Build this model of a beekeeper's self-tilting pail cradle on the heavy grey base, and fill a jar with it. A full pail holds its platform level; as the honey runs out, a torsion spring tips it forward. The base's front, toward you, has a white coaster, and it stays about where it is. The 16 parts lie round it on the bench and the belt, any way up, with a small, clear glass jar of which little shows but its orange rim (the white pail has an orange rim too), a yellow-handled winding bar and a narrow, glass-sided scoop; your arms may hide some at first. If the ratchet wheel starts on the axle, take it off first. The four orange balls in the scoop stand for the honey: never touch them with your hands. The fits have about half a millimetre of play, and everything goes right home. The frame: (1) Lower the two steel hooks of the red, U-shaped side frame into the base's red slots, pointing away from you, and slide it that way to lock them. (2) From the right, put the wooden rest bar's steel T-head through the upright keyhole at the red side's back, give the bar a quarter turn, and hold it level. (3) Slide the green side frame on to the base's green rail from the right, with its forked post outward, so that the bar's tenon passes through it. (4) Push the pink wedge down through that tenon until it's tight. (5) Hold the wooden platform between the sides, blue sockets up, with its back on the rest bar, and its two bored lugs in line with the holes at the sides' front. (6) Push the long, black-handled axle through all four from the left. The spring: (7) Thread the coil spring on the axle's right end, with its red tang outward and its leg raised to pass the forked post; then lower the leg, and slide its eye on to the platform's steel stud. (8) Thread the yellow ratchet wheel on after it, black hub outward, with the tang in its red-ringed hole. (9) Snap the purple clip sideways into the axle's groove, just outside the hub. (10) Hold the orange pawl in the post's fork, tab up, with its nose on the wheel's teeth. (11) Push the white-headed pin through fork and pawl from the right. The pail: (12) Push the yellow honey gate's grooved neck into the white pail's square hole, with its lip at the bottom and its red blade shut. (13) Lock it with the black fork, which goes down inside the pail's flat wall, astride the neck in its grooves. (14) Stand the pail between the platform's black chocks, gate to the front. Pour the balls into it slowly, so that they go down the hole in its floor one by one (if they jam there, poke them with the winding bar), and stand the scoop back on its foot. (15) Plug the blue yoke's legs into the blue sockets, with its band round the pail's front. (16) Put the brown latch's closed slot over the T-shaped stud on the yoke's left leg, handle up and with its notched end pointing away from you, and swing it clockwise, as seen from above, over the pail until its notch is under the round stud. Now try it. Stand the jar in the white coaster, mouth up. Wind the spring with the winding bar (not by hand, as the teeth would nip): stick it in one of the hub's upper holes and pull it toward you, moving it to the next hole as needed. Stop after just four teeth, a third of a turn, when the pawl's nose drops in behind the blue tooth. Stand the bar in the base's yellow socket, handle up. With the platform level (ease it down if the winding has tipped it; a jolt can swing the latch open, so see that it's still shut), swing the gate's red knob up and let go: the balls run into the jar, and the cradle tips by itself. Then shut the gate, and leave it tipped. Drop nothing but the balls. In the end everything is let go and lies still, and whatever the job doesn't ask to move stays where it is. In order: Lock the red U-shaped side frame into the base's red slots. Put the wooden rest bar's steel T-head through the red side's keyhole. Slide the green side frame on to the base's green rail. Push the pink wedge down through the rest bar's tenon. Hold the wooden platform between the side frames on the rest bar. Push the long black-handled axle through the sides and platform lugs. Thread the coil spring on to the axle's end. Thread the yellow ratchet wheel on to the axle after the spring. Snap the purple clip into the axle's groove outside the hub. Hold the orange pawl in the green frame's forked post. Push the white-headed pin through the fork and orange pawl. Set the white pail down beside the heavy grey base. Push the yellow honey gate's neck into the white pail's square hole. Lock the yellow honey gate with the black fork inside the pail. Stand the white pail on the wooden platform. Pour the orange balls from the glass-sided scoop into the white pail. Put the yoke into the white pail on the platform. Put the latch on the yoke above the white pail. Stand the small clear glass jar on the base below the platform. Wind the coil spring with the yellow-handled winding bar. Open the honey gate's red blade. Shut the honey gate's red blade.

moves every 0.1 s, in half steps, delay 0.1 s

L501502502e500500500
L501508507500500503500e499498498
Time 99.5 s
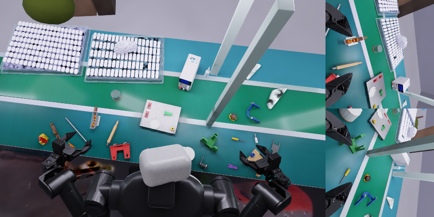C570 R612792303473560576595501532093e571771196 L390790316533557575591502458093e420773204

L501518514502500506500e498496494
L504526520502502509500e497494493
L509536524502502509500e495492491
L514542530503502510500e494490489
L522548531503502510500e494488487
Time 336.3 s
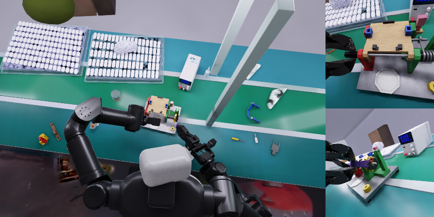C570 R519817336444534576486586451015e600767218 L463827363503586550482550415018e412710313

R517512517
R518512516
R521512516500506497490
R523510515500506497490
R523510515499506496490
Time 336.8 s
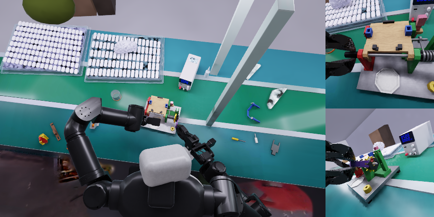C570 R518817337443533575485586451015e600767218 L463827363503586550482550415018e412710313

R523510515499506496490
R523510515499506496490
R524510514499506496490
R524510514499506496490
R524510514499504496490
R524510514501504494490
R524510514501506494490
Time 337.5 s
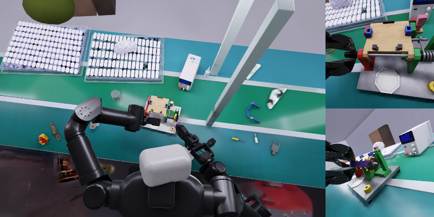C570 R518817337443534575485586450015e600767218 L463827363503586550482550415018e412710313

R524512514501506494490
R524510514500506497490
R524512517500506497490
R525514518499506496490
R526516520499506496490
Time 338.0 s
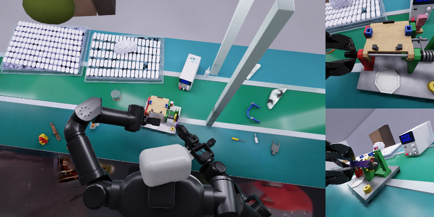C570 R518817337443533575485586451015e600767218 L463827363503586550482550415018e412710313

R528516521499506496490
R530518522501506494490
R530518522501506494490
R532520523499506496490
R533520525498508494490
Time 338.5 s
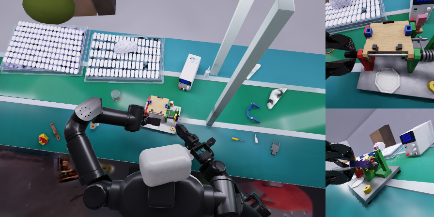C570 R518817338442533575485586451015e599767219 L463827363503586550482550415018e412710313

R534520524499508493490
R535520521499508493490
R536520519499508493490
R535520518499508493490
R535520518498508494490
R535518518498508494490
R535518518499508493490
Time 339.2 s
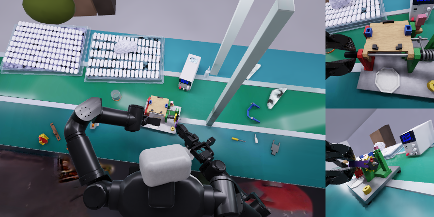C570 R518817338442533575485586451015e599768220 L463827363503587550482550415018e412710313

R535520518499508493490
R535520518498508494490
R535518518498508494490
R535518518498508494490
R535518518499508493490
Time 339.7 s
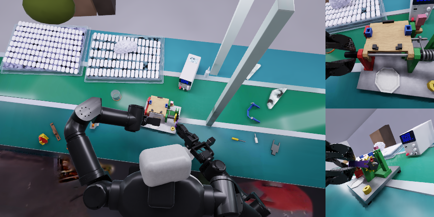C570 R518817338442533575485586451015e599768220 L463827363503587550482550415018e412710313

R535520518499508493490
R535520518499508493490
R500500500500500500490
hold
R501496494
R501496494
R501496494
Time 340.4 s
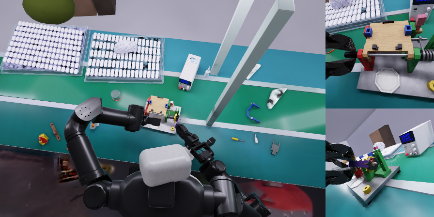C570 R518817338443533575485586451015e599768219 L463827363503587550482550415018e412710313

R503496497502500499490
R506498498
R505496496500502497490
R505496496
R502496496
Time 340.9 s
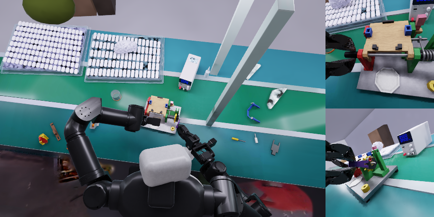C570 R520817337445534576486586451015e600767218 L463827363503586550482550415018e412710313

R505498496502502499490
R505498496
R502496496
R502494499
R499494498
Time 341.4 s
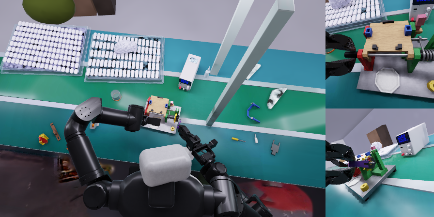C570 R522818337446535577486586451015e600766217 L463827363503586550482550415018e412710313

R497494500
R494494499
R494494499
R494494499
R496496498
R496496498
R497496500
R497498500
R497498500
R497498500
R497498500
R497498500
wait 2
R497498500501494502490
R497498503501486504490
R502502506502484506490
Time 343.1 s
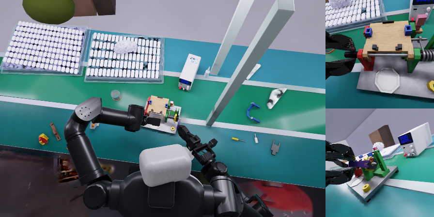C570 R520817336441533574486586451015e602765219 L463827363503586550482550415018e412710313

R507502512504486505490
R505504509504484505490
R502502509504484505490
R506506511501492502490
R506506511
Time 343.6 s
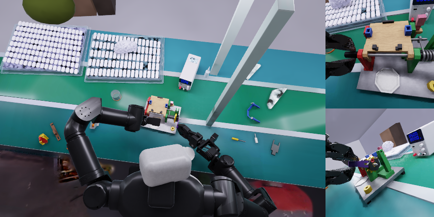C570 R520817337431528567489587452015e605764226 L463827363503586550482550415018e412710313

R501504507
R501504507
R501504507
R501506507
R500504503
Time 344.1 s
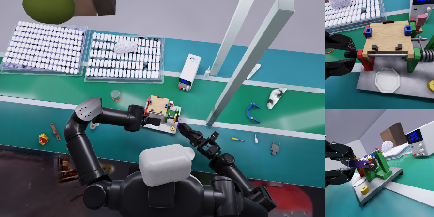C570 R521818339431528566489587452015e605765228 L463827363503586550482550415018e412710313

hold
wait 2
R498504501
R499506506
R501504504
R502502506
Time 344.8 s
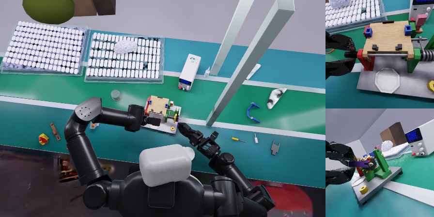C570 R521818340430528566489587452015e605765229 L463827363503586550482550415018e412710313

R501504507
R501504507
R499504506
R502504506
R502502506
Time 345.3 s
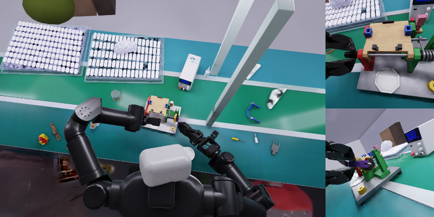C570 R521820341430528566489587452015e604766230 L463827363503586550482550415018e412710313

hold
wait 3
R496500498
R495498497
R496496498
R500496500
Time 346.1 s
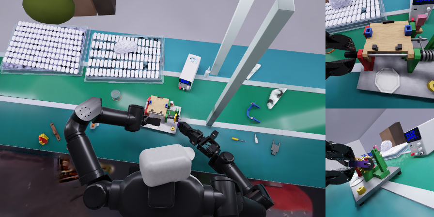C570 R521820342431528566489587452015e604766230 L463827363503586550482550415018e412710313

R503496500
R503496500
R504498499
R504500499
R504502499
R504504499
R502504499
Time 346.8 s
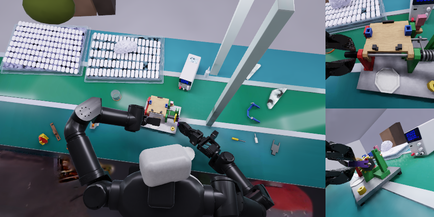C570 R521819341430528566489587452015e604766230 L463827363503586550482550415018e412710313

R498504501
R497502503
R497498503
R501498502
R503498500
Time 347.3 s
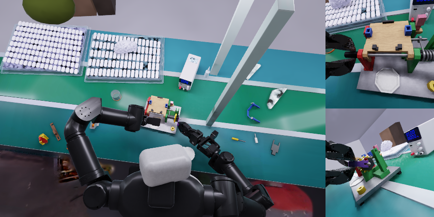C570 R521820342431528566489587451015e604766230 L463827363503586550482550415018e412710313

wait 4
R499498498
R493498498
R497496500
R498494501
R501494502
R506496501
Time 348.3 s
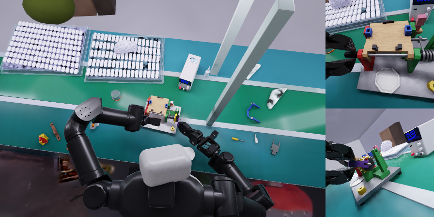C570 R521819341431528566489587451015e604766230 L463827363503586550482550415018e412710313

R507500499
R507502499
R503506497
R500508497
R497508500
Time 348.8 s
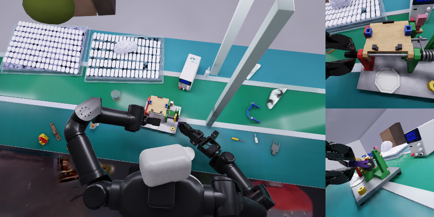C570 R522819341430528566489587452015e605766230 L463827363503586550482550415018e412710313

R493506501
R491502502
R494500505
R500498503
R503498500
